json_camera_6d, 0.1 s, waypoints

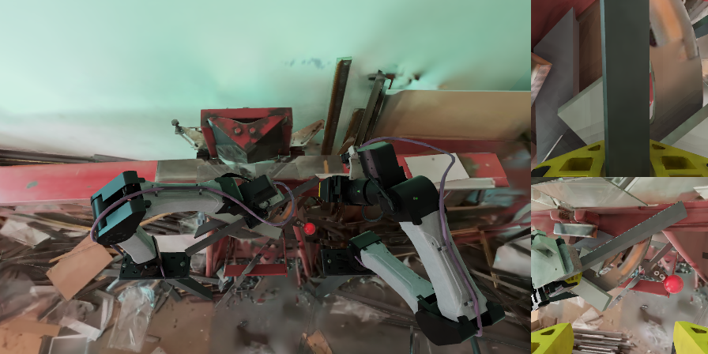R 175 34 744, -42 2 91, 90 7 42, 55. L -19 114 918, 28 27 92, 51 77 -39, 16. Camera 919, -2 -47 -88
{"right": {"position": [0.175, 0.034, 0.744], "rotation": [0.053, -0.997, 0.047, 0.904, 0.068, 0.421], "gripper": 0.055}, "left": {"position": [-0.019, 0.114, 0.918], "rotation": [0.810, -0.581, -0.078, 0.513, 0.766, -0.387], "gripper": 0.016}}

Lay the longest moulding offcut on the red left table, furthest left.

{"right": {"position": [0.174, 0.034, 0.744], "rotation": [0.056, -0.998, 0.042, 0.905, 0.068, 0.419], "gripper": 0.055}, "left": {"position": [-0.018, 0.091, 0.874], "rotation": [0.800, -0.592, -0.100, 0.515, 0.762, -0.392], "gripper": 0.000}}
